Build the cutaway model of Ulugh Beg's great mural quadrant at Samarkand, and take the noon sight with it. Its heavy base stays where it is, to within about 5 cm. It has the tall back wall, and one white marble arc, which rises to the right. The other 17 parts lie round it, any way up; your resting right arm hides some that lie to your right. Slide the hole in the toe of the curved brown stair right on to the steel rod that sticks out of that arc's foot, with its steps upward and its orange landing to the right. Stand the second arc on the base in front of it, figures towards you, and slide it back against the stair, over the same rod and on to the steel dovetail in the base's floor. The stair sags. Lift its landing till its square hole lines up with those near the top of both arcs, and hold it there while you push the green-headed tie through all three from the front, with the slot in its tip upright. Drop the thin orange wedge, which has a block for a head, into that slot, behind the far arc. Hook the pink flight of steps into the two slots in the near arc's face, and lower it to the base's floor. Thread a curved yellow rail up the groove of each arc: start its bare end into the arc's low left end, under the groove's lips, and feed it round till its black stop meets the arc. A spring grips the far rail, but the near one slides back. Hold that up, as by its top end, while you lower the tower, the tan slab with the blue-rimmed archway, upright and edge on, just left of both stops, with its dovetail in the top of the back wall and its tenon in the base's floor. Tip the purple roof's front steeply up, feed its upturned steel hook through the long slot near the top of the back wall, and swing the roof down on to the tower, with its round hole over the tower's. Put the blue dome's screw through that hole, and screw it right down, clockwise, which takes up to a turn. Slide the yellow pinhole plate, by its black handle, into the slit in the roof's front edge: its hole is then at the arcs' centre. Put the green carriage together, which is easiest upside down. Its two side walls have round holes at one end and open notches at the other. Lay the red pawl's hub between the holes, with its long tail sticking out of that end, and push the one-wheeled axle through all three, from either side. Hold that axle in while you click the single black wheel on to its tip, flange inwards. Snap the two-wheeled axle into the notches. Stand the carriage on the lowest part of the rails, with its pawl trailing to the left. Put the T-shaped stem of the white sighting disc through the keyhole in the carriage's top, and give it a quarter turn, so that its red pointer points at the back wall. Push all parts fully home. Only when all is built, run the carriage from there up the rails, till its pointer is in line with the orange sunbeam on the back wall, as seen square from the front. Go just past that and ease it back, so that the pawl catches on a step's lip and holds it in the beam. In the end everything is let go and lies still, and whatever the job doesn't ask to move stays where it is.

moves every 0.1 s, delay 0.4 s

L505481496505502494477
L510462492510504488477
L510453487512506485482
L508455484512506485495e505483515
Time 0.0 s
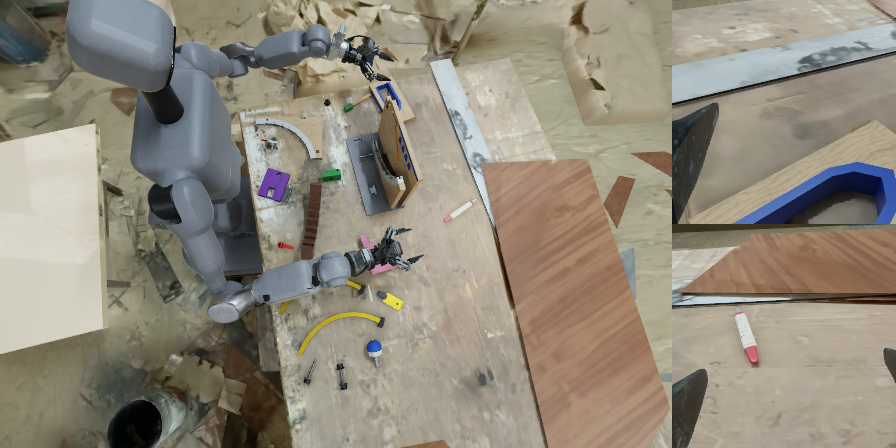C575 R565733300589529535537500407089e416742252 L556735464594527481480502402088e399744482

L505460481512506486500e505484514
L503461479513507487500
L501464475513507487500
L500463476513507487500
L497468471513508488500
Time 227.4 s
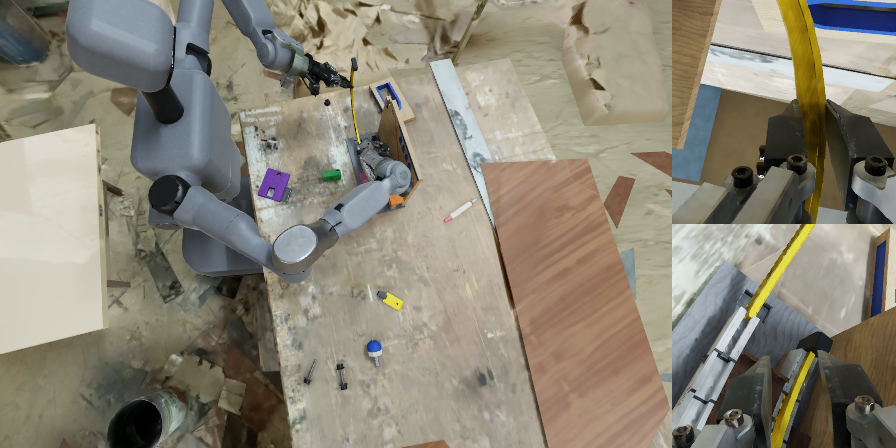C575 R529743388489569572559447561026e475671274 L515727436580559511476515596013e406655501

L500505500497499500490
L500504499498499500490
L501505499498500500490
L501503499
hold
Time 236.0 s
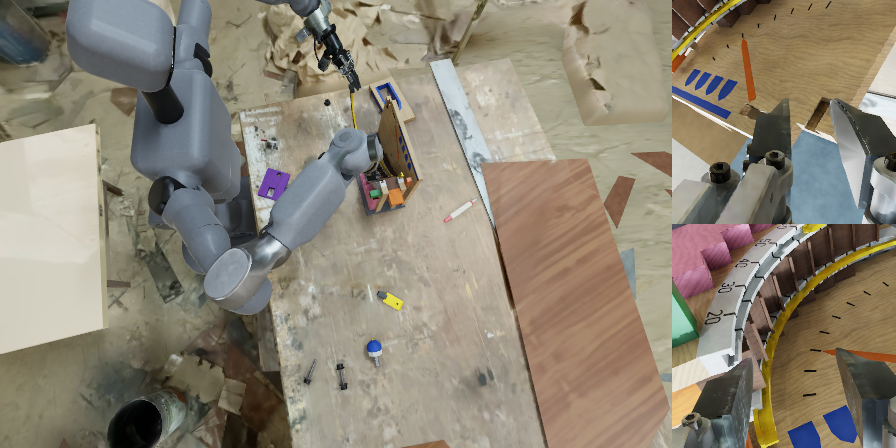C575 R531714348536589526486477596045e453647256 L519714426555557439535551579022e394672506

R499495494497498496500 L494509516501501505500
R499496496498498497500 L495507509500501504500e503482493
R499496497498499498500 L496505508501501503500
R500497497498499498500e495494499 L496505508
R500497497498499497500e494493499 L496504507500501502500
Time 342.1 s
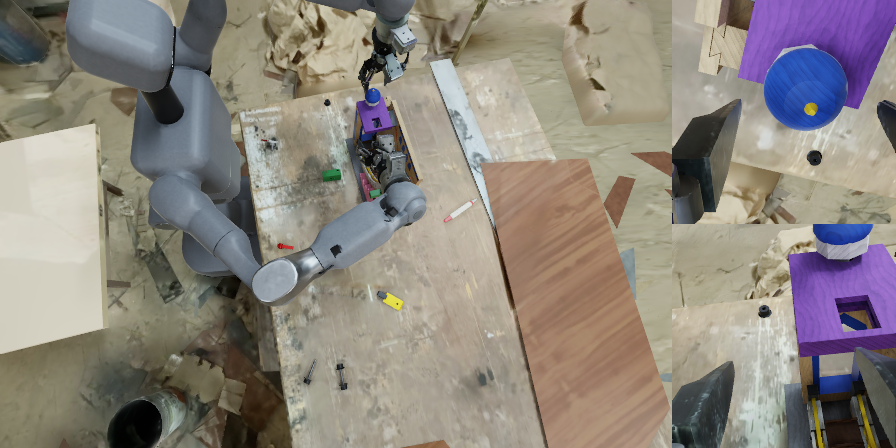C575 R523703373476546585597501526064e466675259 L532698410498600499411497454068e444615431

L499516501500500500494
L497519500500500501495
L497512499
L498510499e499498495
L499509500e498497494
L499510503
L499508502
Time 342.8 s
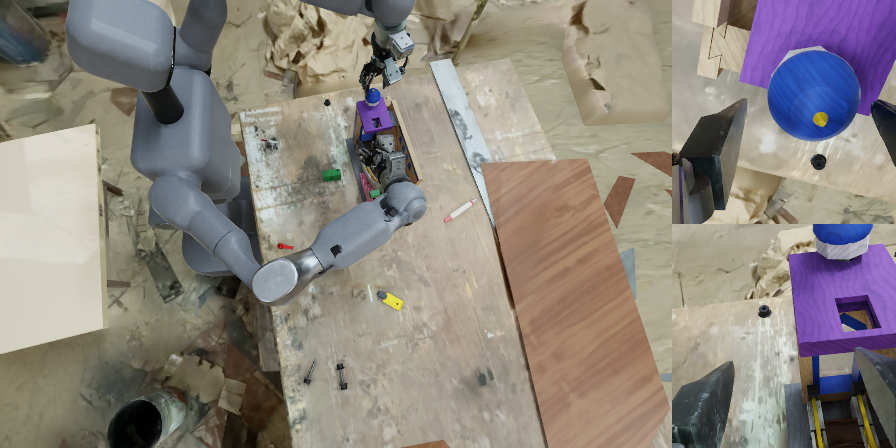C575 R523703373476546585597501526064e466675259 L531703410498600499411498455062e444615432

L499508501
L498509501
L498509500
L498506499e499499496
L499503499e499498496
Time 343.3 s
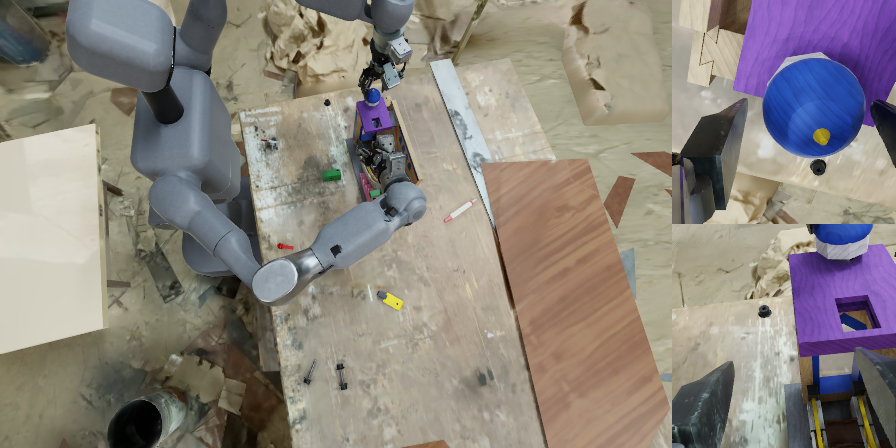C575 R523703373476546585597501526064e466675259 L531706410498600499411498454062e444615431

hold
hold
hold
L500500501500500499482
L500500501500500499482
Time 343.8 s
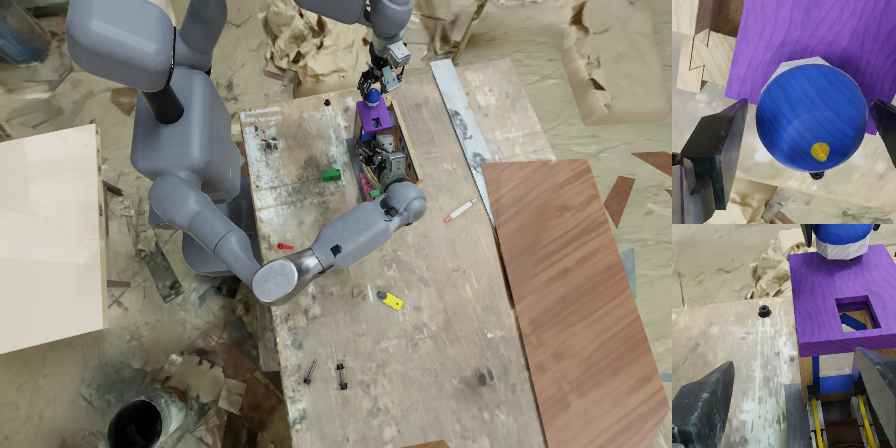C575 R523703373476546585597501526064e466675259 L531709410497600498411497455062e444615430

L499500499500500500486
L499500498500500501494
L499500498499500501494
L499501499499500500494
L499501499500500500504
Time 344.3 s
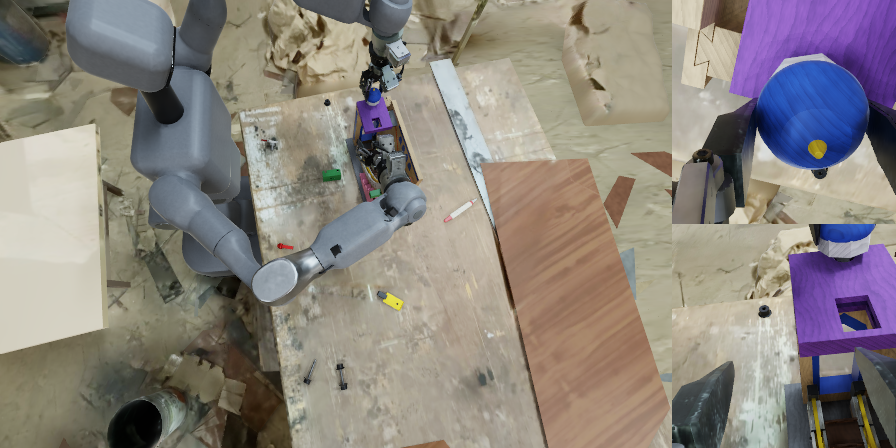C575 R523703373476546585597501526064e466675259 L531709411499600499411498454051e444615431

hold
L499500498500524500500
L499501499499548500500
L499501498499556501500e506512529
L499502498499556501500e508515533
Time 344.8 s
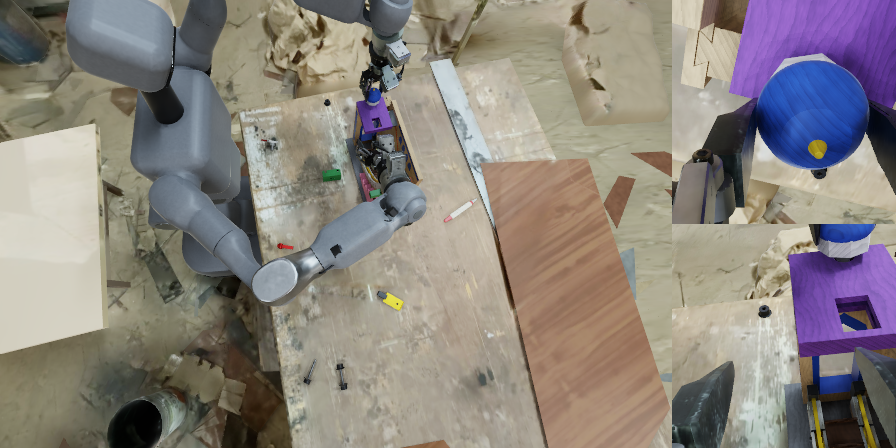C575 R523703373476546585597501526064e466675259 L531709410498600499411498454051e444616432

L498503495498556501500
L497503495499556501500
L497503496500556501500
L496503496500556502500e508518524
L496503497500532502500e507514519
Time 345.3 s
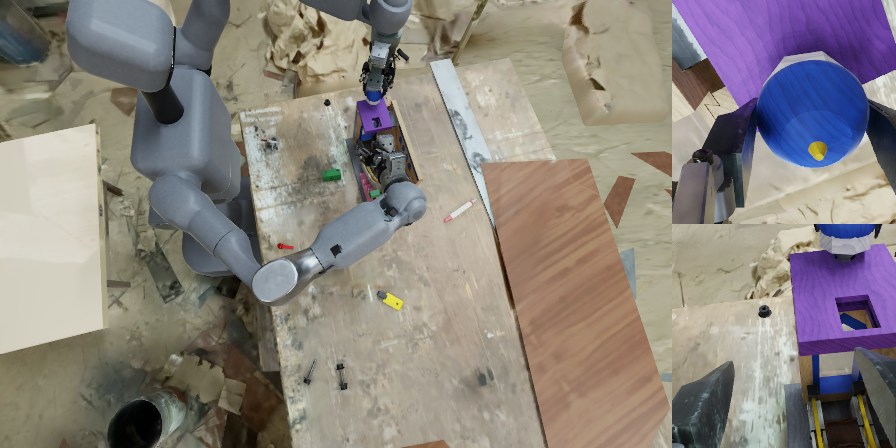C575 R523703373476546585597501526064e466675259 L530708411499600501412499547051e446620441

L497503497499509501500
L498502498
L498502498
L498501498
L498501498
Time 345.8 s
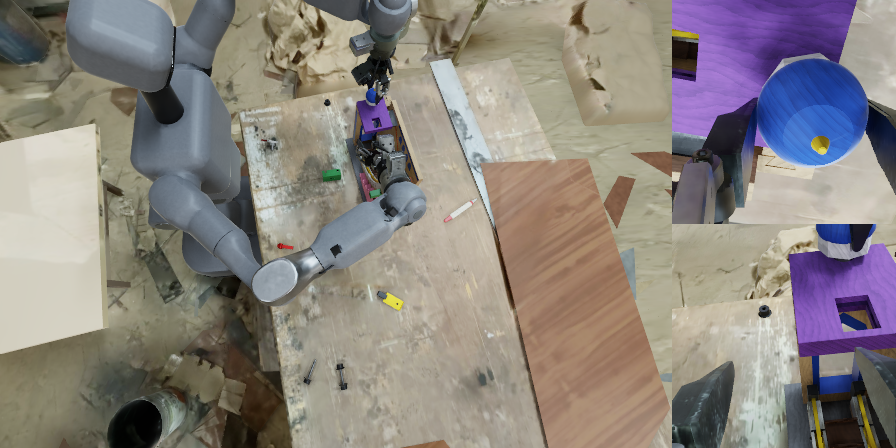C575 R523703373476546585597501526064e466675259 L529709410499600502462498593051e448624448

L498501498
L498501498
L498501498
L499501499
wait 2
L499501499500500500514
L499501499500500500510
L500500500500499500507
L502499501
L502499501
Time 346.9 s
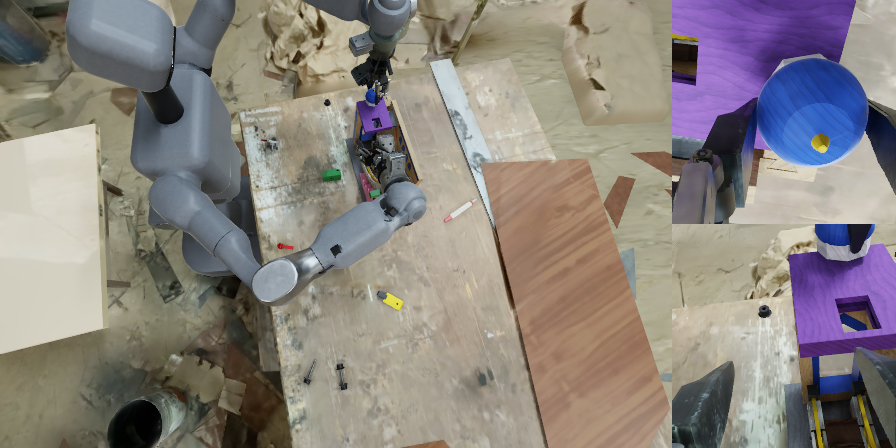C575 R523703373476546585597501526064e466675259 L528709410499600502463498593053e448625449

L502499501
L502499501500476500500
L502499501500452500500
L502499503501444499500
L503498504501444499500
L502499504501444500500
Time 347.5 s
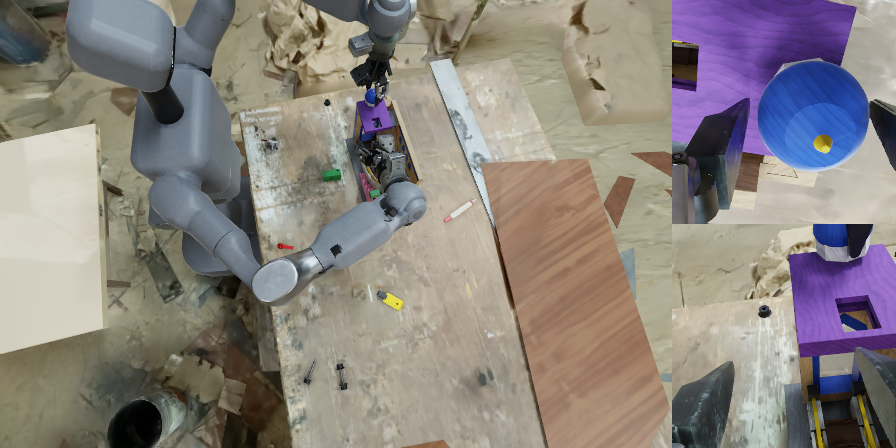C575 R523703373476546585597501526064e466675259 L528709409498600501451498587060e448624448

L503499505502444500500e500498495
L503498505502444500500e500498496
L502499501500445499500
L502500504501468499500
L503497513504491499500e495491483
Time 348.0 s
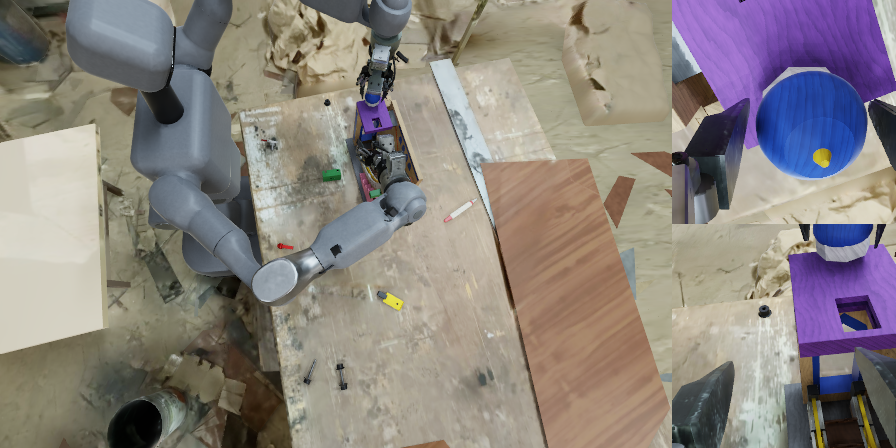C575 R523703373476546585597501526064e466675259 L530709410497600500400497501060e447620441

L502499506e499498495
L501499502
L501498502
L501498502
L501499502
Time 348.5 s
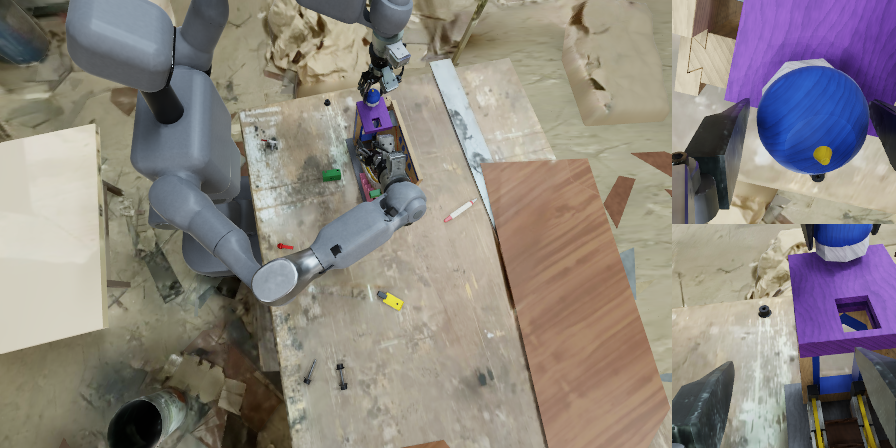C575 R523703373476546585597501526064e466675259 L531710410497600498411497455060e445617434

L501499502
L501499502
L501499502
L501499502
L501499502
hold
L501500501500499500484
L501500500500500500484
L500500500500500500488
L500500500500500500494
L500500500500500500494
L500500500500500500494
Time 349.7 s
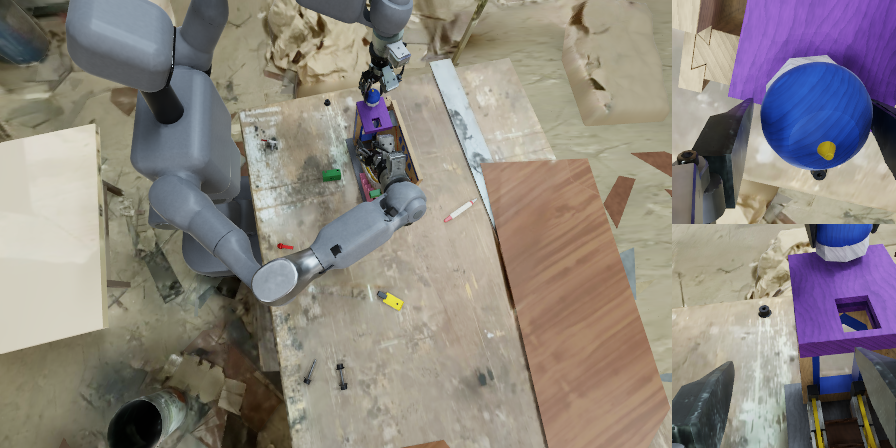C575 R523703373476546585597501526064e466675259 L531709410498600498411497455051e445617434

L500500500500500500504
hold
L500501500500524500500
L500501500500547500500
L499501499500555500500
L499502498500556500500e506513528
L499502498499556500500e508516531
L498503496498556501500
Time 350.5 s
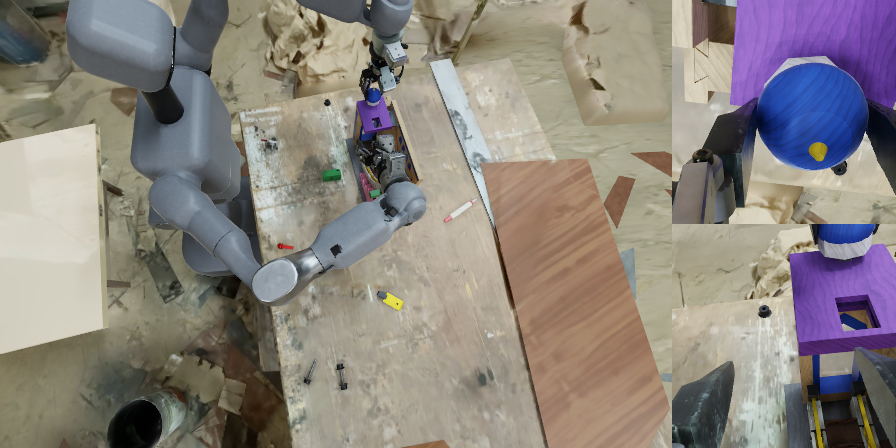C575 R523703373476546585597501526064e466675259 L531709410498600499401498487051e445618436

L497503496500556501500
L497503496500556501500
L497503497500533502500
L498502498500509501500e504508507
L499502499e502505505
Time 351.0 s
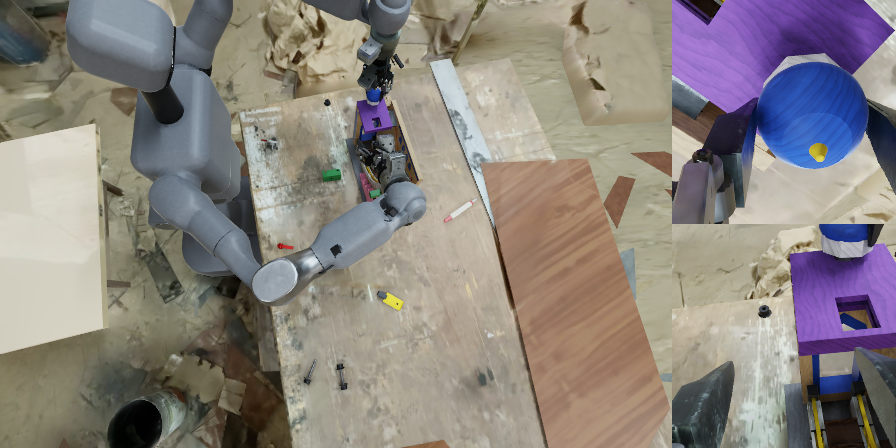C575 R523703373476546585597501526064e466675259 L530709411499600502438498578051e447622446

L499502498
L499501499
L499501499
L499501499
L499501499
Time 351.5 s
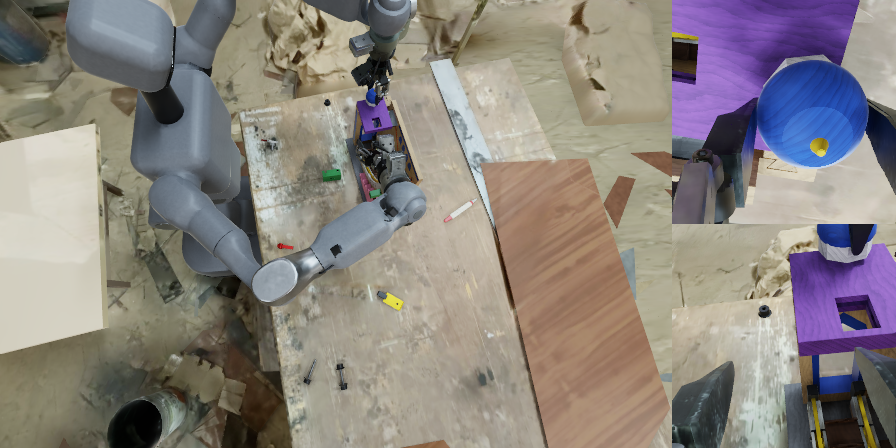C575 R523703373476546585597501526064e466675259 L529709410499600502463498593051e449625449

L499501499
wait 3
L499501499500500500514
L499501499500500500510
L500500500499500500507
L502499501
L502499500
L501498500
L501498500500476500500
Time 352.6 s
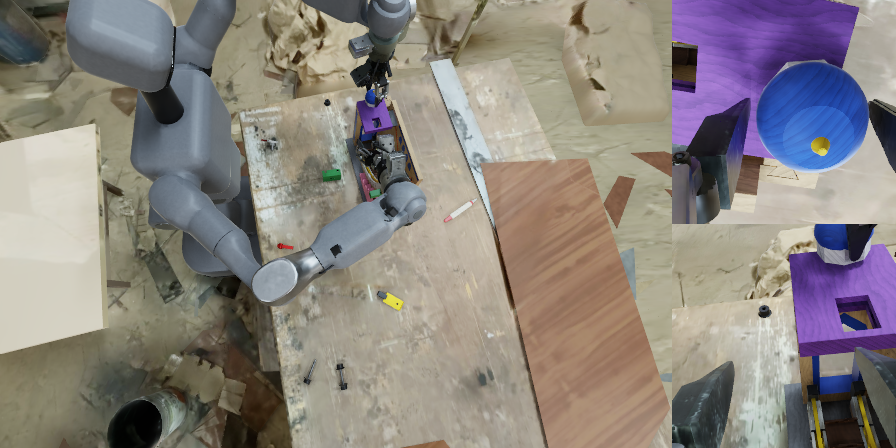C575 R523703373476546585597501526064e466675259 L528710410498600502463498593060e449625449

L502498500500452500500
L503498503501444499500
L504497505501444499500
L503497504502444500500
L503497504502444499500
L504497504501444499500e498496496
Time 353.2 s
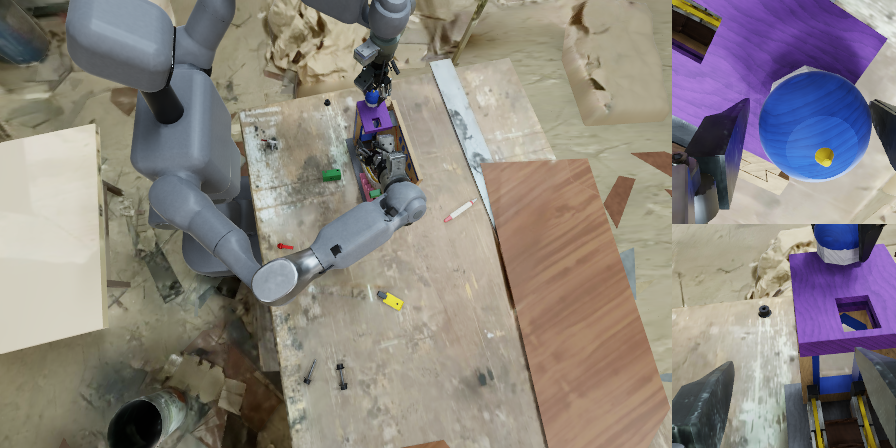C575 R523703373476546585597501526064e466675259 L529710409497600500420498560060e448623446

L503497506501444499500e492484469
L503498503500468499500
L504496512505490498500
L503497507
L502498502
